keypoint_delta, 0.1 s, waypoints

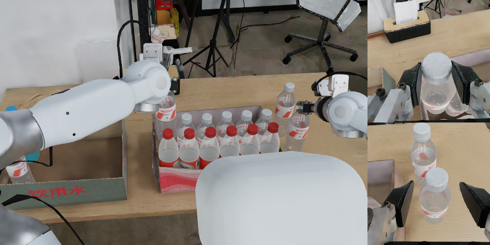R 379 750 893, 0 61 79, 100 1 -1, 53. L -54 647 864, 8 61 79, 100 0 -9, 32. Camera 986, 0 67 74, 100 0 0

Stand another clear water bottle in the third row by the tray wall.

R501525527505501499496501499 L500551496469503501533503496
